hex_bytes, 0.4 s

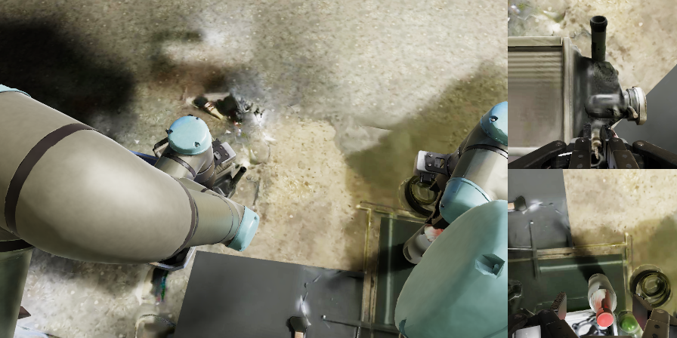R 375 859 344, -1 100 0, 26 0 97, 73. L -121 995 426, 0 100 5, 58 4 -81, 14. Camera 1219, 0 89 45, 100 0 0

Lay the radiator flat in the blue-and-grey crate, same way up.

8008008008008008002CB4EC57880B8277D036DFFF
